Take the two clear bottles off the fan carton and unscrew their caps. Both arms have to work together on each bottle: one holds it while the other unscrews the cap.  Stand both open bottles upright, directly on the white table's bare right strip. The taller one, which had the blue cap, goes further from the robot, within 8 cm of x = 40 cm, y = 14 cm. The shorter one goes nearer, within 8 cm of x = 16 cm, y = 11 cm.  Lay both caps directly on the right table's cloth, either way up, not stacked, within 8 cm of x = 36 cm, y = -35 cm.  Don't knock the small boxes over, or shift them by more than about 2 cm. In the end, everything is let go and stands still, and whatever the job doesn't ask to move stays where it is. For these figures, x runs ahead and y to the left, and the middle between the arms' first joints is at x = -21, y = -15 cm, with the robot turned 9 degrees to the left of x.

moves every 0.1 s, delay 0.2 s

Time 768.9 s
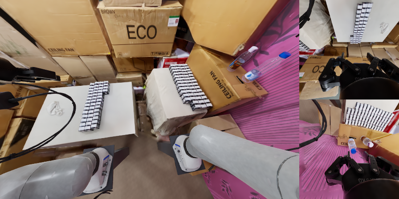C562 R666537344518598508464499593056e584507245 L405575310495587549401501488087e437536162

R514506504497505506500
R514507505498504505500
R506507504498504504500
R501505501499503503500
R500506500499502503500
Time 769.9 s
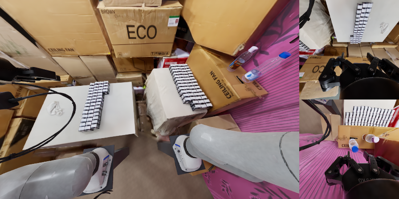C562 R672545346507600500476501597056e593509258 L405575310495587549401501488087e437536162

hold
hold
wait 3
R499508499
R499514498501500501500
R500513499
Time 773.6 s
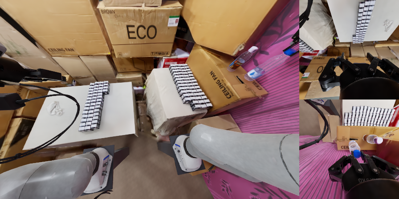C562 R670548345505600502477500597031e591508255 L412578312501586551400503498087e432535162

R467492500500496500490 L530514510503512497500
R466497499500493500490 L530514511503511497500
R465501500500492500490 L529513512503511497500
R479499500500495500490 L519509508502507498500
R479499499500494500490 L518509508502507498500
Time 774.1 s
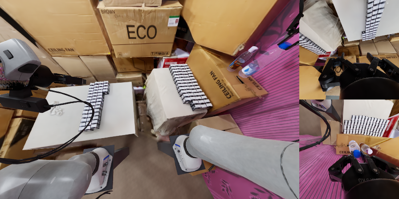C562 R652545346504600502469500595031e586507249 L428585318516583554402506520087e421534163

R473500500499492500490 L523510509503509498500
R462499500500491500490 L532516512503511497500
R476497499500495500490 L520510509502507498500
R480500499500494500490 L518508508502507498500
R473502501500491500490 L523510509502510498500
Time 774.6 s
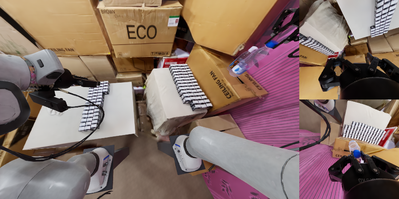C562 R638545346504600502457500590031e582507243 L440591322527580554406509534087e412530170

R462501501500491500490 L533515512503512497500
R476499498500495500490 L520510510502507498500
R480504499500495501490 L518508508502506498500
R474509502500492501490 L522510508502510498500
R464509502500490500490 L533515512503512497500
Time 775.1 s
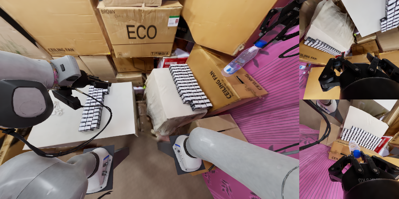C562 R625546347503600502445501584031e578507238 L451595326537577552413509549087e403524182

R477504499500494500490 L520510510502507498500
R481508499500495500490 L517508508502506498500
R476514501500492501490 L521509508502510498500
R466517501500490500490 L532514512503512496500
R480509500501495500490 L521510511502507498500
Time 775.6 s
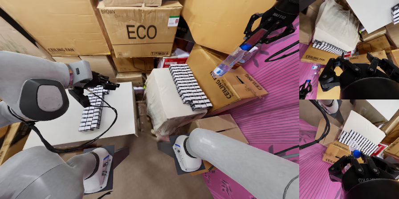C562 R611552347503600501433501574031e577508234 L464601330549573547424510564087e395520196

R484510500501495500490 L518509509502506498500
R479517501500492501490 L522510508502509498500
R470523501500490500490 L532514512503512497500
R482513500501494500490 L520510511502507498500
R484512499501495500490 L517509509502506498500
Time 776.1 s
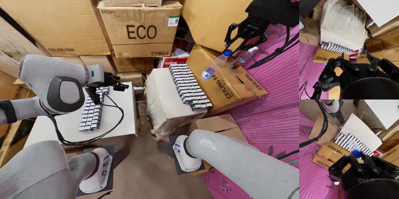C562 R598561348503600501423501563031e575508230 L478607335560569541437509577087e388520217

R479517500500492501490 L521511508503510498500
R472525501500490500490 L533514511503512497500
R484515501500495500490 L521508510502507498500
R485512500500495501490 L518507507501506498500
R479516501500492501490 L522510506502509498500
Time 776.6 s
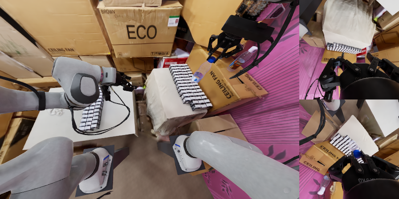C562 R588570348503600501416501554031e575509227 L490613339567565534449508586087e384523239

R472525501500490500490 L533514509503512497500
R483515501500494500490 L521509509502507498500
R485512500500495501490 L518508507501507498500
R479516501500492501490 L522509506503510498500
R471525501500491500490 L534513508503512496500
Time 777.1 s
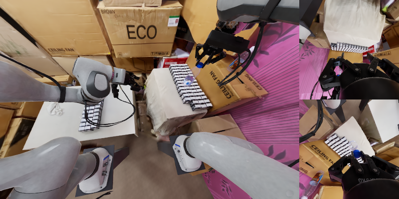C562 R578578348501600501409501541031e575509227 L500617342574562526463505593087e384529255

R483516502501495500490 L522509507502506498500
R486512501501495501490 L518508506502506499500e507510521
R480516501500492501490 L523508504503510499500
R471525501500490500490 L534513506502512497500
R482516502500494500490 L523508507501507497500
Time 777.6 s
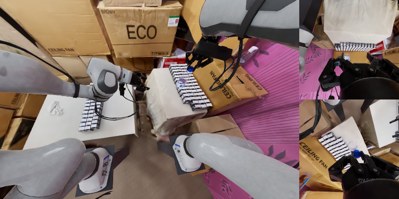C562 R567589348501600501404500528031e575509228 L514622344579559515480502598087e386536268

R485513502500495501490 L518508505501504499500
R480515501500492501490 L521508503501504500500
R475521501500492500490 L530511503501505499500
R482516502500495500490 L526509505501504499500
R488509502500496501490 L515506504
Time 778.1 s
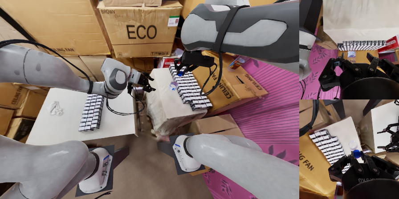C562 R555600348501600501401501514031e576508231 L528627346582556507491500600087e392542279

R488508501500495501490 L510504503
R489509501500496500490 L512504501
R492507501 L511504502
R494504502500498500490 L509503502
R494503501 L507503502
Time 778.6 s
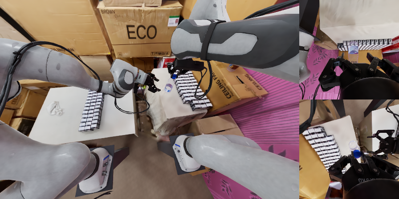C562 R550605348500600500400500507031e576508234 L535630347583556506493500600087e398546286

R494504501500498500490 L507503501
R494504501 L508503501
R494504502500498500490 L507502501
R496502501 L505501502
R498500501 L502501501
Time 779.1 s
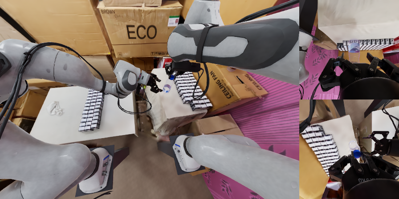C562 R547607348500600500400500503031e575507235 L538631347583556506493500600087e401547288

hold
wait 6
L509501501
L519501502
L524502503
L519502503
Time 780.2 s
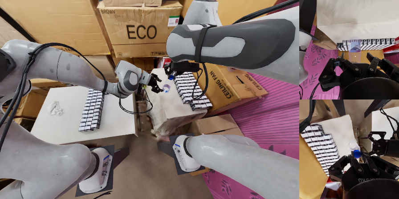C562 R547607348500600500400500503031e575507236 L542631348583556506493500600087e403547289

L511502502
L505500501
L506500501
L507500501500499499500
L506501501
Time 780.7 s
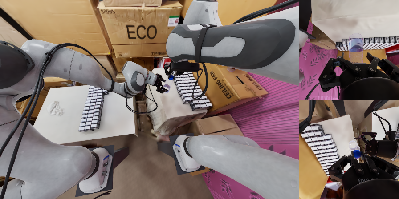C562 R547607348500600500400500503031e575507236 L548632348583556506493500600087e410548292

L503501501500499500460
L499500501500500500460
L499499501500500500460
L499499499500501500460
L499499499500501500460
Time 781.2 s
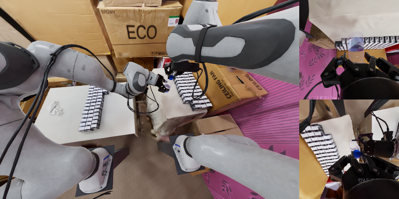C562 R547607348500600500400500503031e575507236 L550632349583555507491500600063e411549293

L500499499500500500460
L500500500500500500460
L500500499500500501460
hold
hold
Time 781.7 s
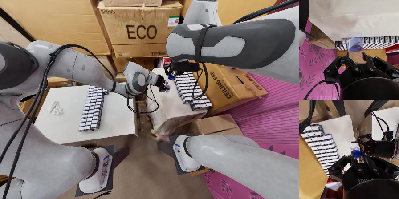C562 R547607348500600500400500503031e575507236 L550632349583555507492500600054e411549293

hold
hold
R500500500500476500490
R500500501500452500490
R500500501500446501490 L500501500e497504502
R500500501500446501490 Le497505502
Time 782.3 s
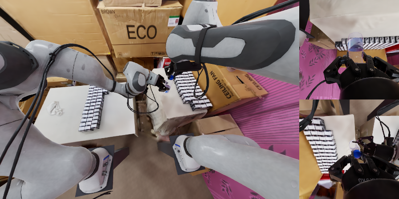C562 R547607348501600500406501467031e576507236 L550632348583556507492500600054e411549293

R500500501500445501490 L500502500
R499500501499447501490 L500503500
R500500501499468500490 L500502500
R500499501500470500490 L500505501
R500499500500458500490 L501507500
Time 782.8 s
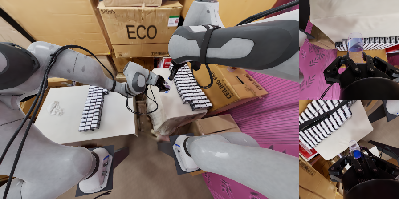C562 R547607348500600499465499406031e580507237 L550633348583556507492500600054e410550293

R500499500500468501490 L501507501
R500499501500489501490 L501503501
hold
hold
hold
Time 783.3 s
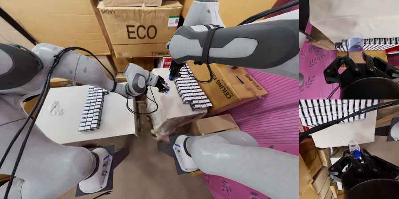C562 R547607348500600499507499400031e582507238 L550635348583556507492500600054e411551294

R499488500 L500502501
R499478500 L500503500
R502476507 L489502504
R505485513 L476501512500498499490
R508497521 L465499515500497499490
